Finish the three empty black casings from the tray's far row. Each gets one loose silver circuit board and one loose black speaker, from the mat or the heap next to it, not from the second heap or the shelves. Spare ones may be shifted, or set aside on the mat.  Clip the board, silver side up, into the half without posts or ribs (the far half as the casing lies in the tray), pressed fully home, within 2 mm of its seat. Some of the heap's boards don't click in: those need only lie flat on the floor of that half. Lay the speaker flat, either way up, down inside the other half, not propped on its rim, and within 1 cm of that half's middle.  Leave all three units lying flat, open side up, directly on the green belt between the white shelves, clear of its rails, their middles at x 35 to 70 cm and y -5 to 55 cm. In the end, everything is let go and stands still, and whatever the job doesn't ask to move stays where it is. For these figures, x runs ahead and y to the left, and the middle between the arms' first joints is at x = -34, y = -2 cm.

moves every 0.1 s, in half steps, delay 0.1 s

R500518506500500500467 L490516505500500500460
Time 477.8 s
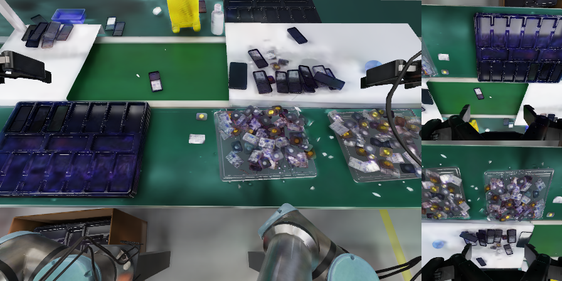C562 R591580328500587550400500499087 L408578327499586550400501498087

R499534514500500500467 L479530513500500500460
R499576530494486498467 L457568528496500500460
R498612544490474498490 L436600541492500500490
R497650558482450493478 L413634552484500499460
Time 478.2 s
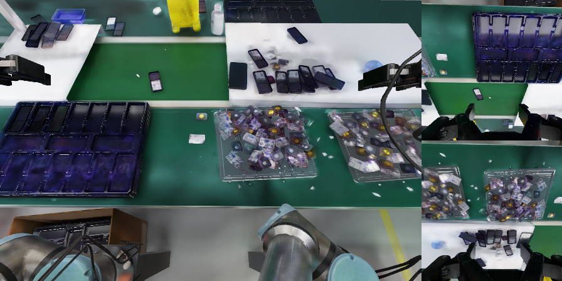C562 R590584329499587549400501497070 L406581329499587550400501498067

R495678568474432491492 L399656559480502499460
R494694572469412488500 L389670565474502501470
R492704574463398488500 L383678566470502501470
R492708574459386486500 L380682568466502500479
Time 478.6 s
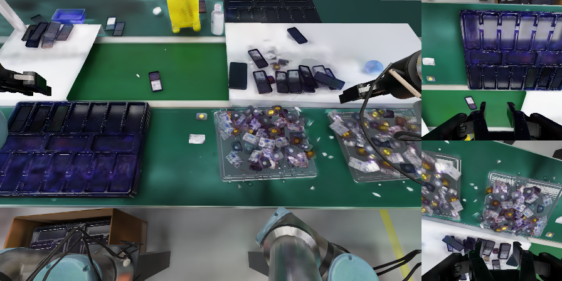C562 R590604337491591540404503472054 L395599336499590543400500498031

R492712574457380486500 L378684568464502498493
R494710576455378486500 L378686568462502498500
R494710576455376486500 L378684568462502498500
R496710578457382486500 L378684568462502498500
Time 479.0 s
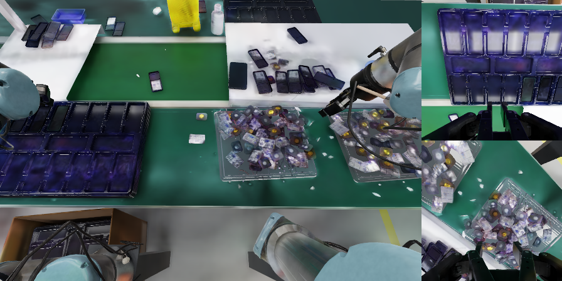C562 R590629346483597516429499430054 L381621344500596529400500499017

R496710578459386488500 L378684568464502500500
R497690570465404488500 L380684568466502500500
R497672564470420491500 L380684568468502500500
R498634550478442493500 L389670565472502501500
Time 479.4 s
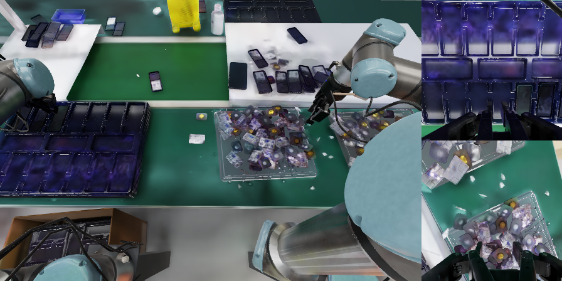C562 R589653355487599491467487406054 L366643353500599513400500500017

R498604538484460495500 L397656559476502499500
R499572528490474498500 L418624546482500499500
R499550520494484498500 L436596537488500499500
R499532512496490500500 L455566526492500500500
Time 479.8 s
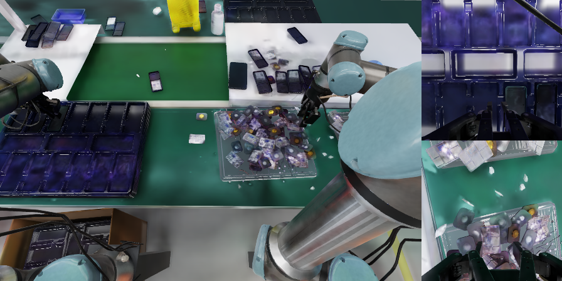C562 R589667360492598481486480403054 L354661360500600503400500500017

R500520508498494500500 L469546516
R500512506 L479528511
R500506504 L486518507
R500504502 L492510506
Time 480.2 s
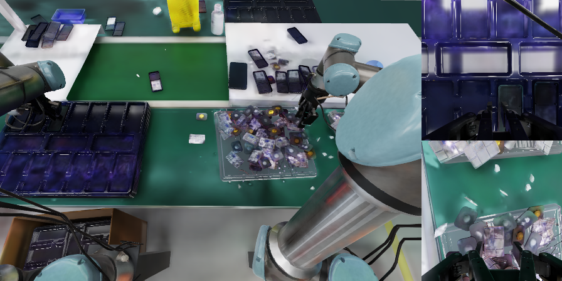C562 R589670361493598480489479403054 L350668362500600500400500500017

L494506504
L496504502
hold
hold
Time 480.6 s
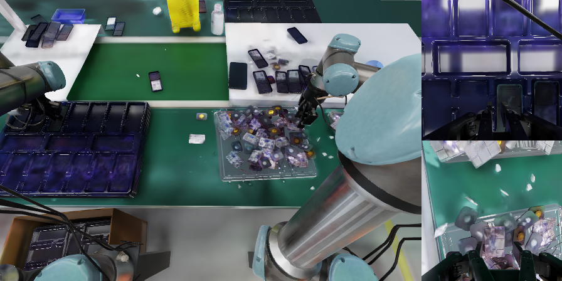C562 R589670361493598480490479403054 L349669363500600500400500500017

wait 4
R498516500504496500500 L498514500500498500500
R494530500508494498500 L496530500
R492542498508494498500 L496542500498496500500
R492548496508494500500 L496548498
R492542494506496500500 L498544498
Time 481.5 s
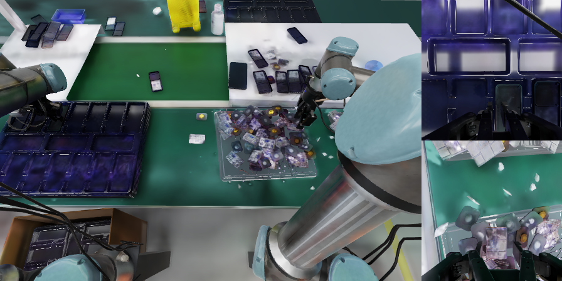C562 R589673362494598482491482402054 L349671363500600500400500500017

R494534494 L498536498
R496526494 L500526498
R498518496 L500518498
R498512496 L500512498
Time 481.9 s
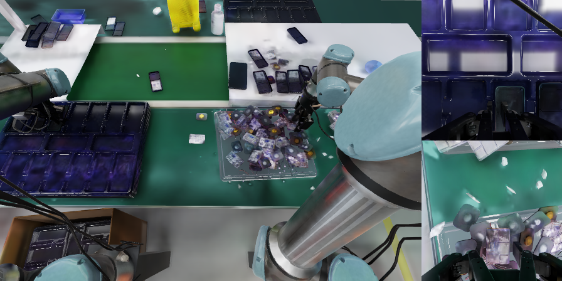C562 R588677361494599484493484402054 L348676363500600500400500499017

R498508498 L500508498
R498506498 L500506498
R500504498
hold
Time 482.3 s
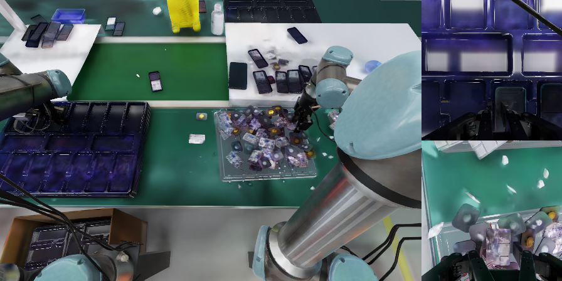C562 R588678361494599485493484402054 L348677363500600500400500499017

hold
hold
hold
hold
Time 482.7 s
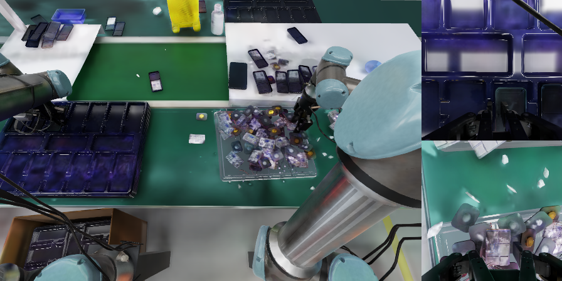C562 R588678361494599484493484402054 L348677363500600499400500499017

hold
hold
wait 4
R500500500500500500460 L500498500502500500482
R500500500500500500460 L500498500502500500482
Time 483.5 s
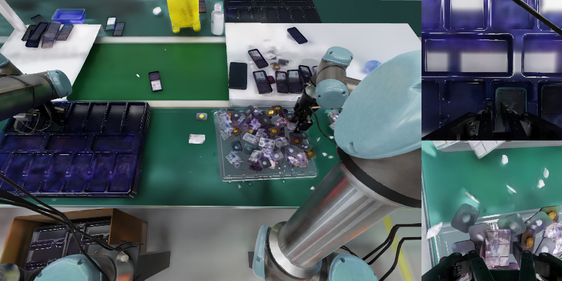C562 R588679361494599484493484402054 L348677363500600499400500499017

R500500500500500500460 L500498500502500500482
hold
R500500500500500500460 L502498500500500500494
R500500500500500500460
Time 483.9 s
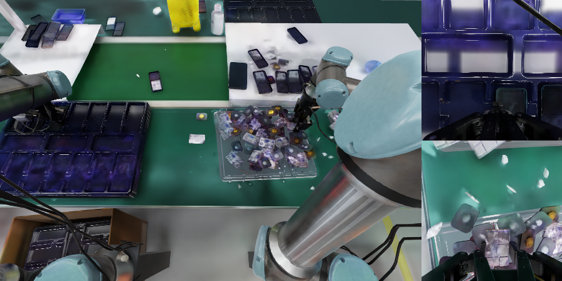C562 R588679361494599484493484402042 L348677363500600500400500499001

R500486500500500500460 L500488500
R500472500500500500460 L500478500
R500452500 L508454502
R500436502 L514434507
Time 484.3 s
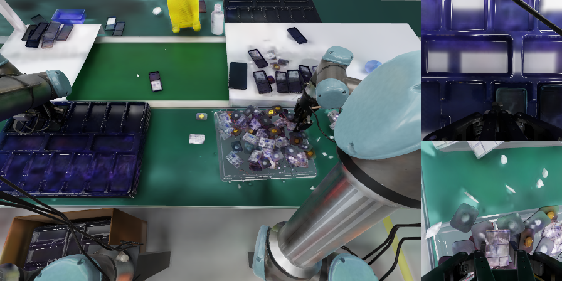C562 R588678361494598484493483402042 L348676362500600500400500499001

R500442502 L563436519
R500454502 L608444533
R500470502 L654462548
R500482502 L685476559
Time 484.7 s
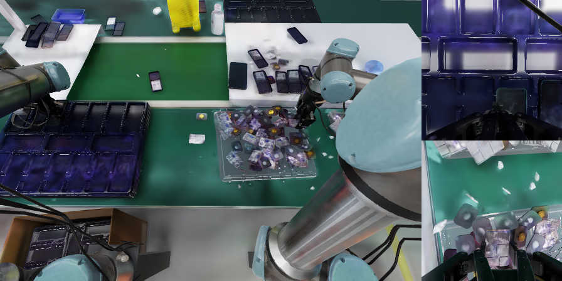C562 R588672361494598484493483402042 L352670364500600500400500499001

R500488502 L703488566
R500492502 L711496573
R500494502 L714498577
L716500579
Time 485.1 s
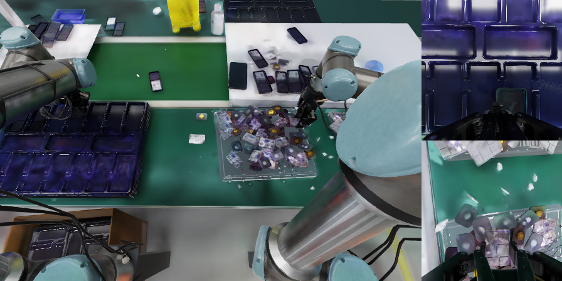C562 R588670361494599484493484402042 L378667372500600500400500499001

L716500581
L716504581
L718504581
L718504581
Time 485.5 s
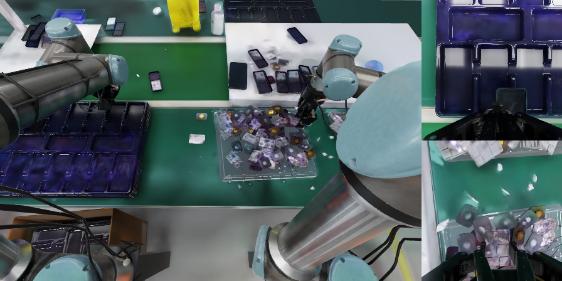C562 R588669361494599484493484402042 L403666382500600500400500499001

L718504581
L718504581
L718504581
L718504581500502500499
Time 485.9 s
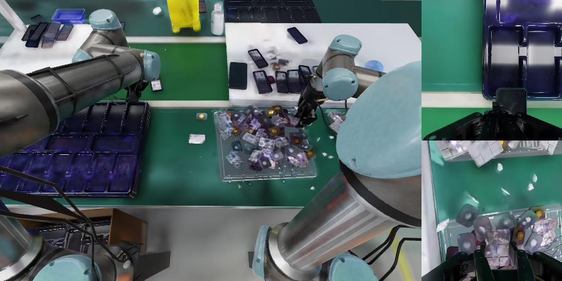C562 R588669361494599484493484402042 L429666392500600500400500499001

L718504581
L718504581
L712520581
L708536578
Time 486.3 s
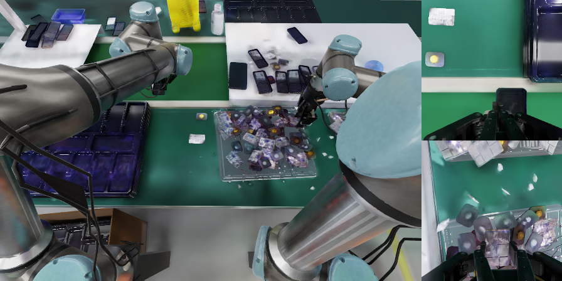C562 R588669361494599484493484402042 L455666402500600500400500499001

L669570562
L630598547
L583600528
L549594516
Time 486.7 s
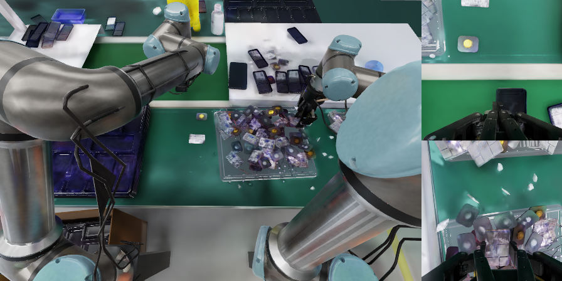C562 R588669361494599484493484402042 L475671410500600500400500499001

L526574507
L514554503
L508538500
L504528498
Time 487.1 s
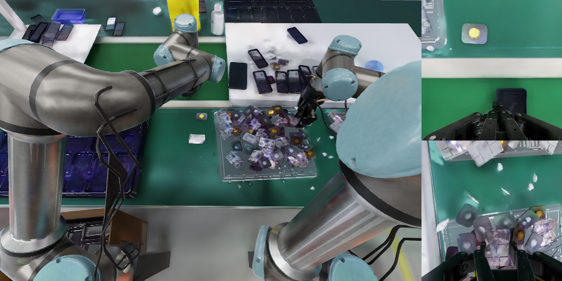C562 R588669361494599484493484402042 L480681412500600500400500499001

L502520498
L502514498
L500510498
L500508498
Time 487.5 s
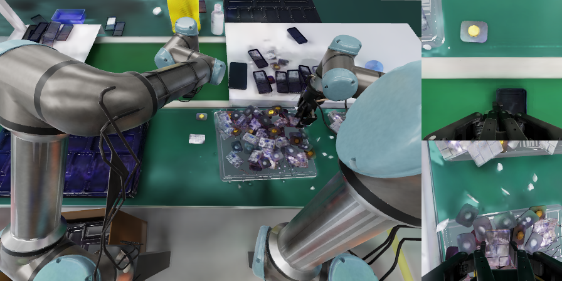C562 R588669361494599484493484402042 L481684412500600500400500499001

L500506500
L500504500
hold
hold
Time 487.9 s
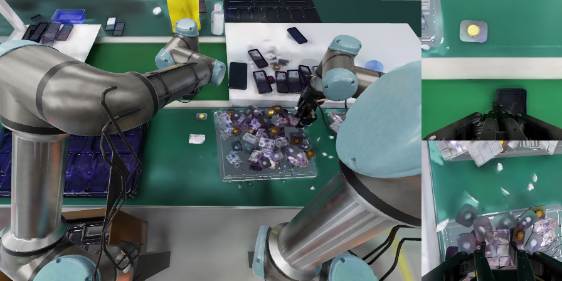C562 R588669361494599484493484402042 L481685412500600500400500499001

hold
hold
hold
R486488503 L500498500500500500516
R474476507 L500498498500500500516
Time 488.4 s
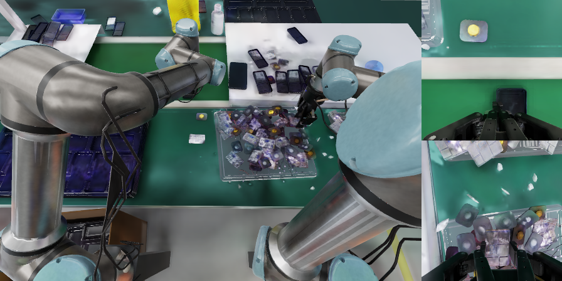C562 R588669361494599484493484402042 L481685412500600500400500499001

R423474518500512498490 L500500500500500500516
R378474530500522496490 L500500500500500500516
R334482540502536496490 L500480500500500500506
R301490546502548494490 L500460500
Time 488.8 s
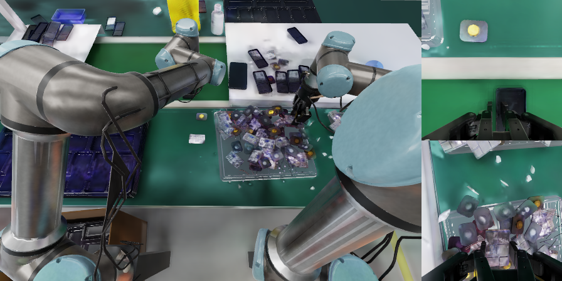C562 R580667363494599484489484402042 L481685412500600500400500499017

R283496549504558494490 L482418495
R271498553504566492490 L464382490
R267500554504574492490 L411392474
R265500554504580492490 L364414457
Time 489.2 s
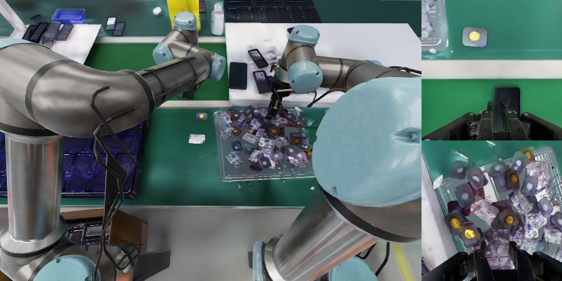C562 R555666368493599487466486407042 L479677411500600500400500499017

R263500554504584490490 L325446443
R263500556504586490490 L301470434
R268500571504588490490 L289484431
R274500585506588490490 L283492429
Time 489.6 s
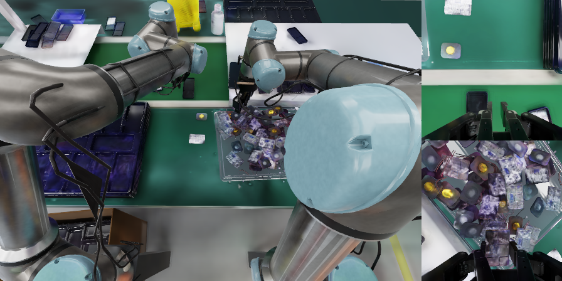C562 R527666375494599491436489424042 L460669405500600500400500499017

R290500612506588490490 L281496427
R303502632506588490490 L279498427
R324502657504584490490 L279498427
R341502674504580490490 L279500425
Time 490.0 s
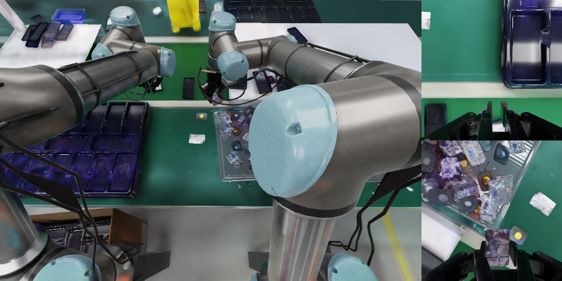C562 R502666388495600496413494452042 L434668397500600500400500499017

R357508687504574492490 L277500425
R366514694504570492490 L277500425
R390550667504560494490 L277500425
R409584638502550494490 L279498427
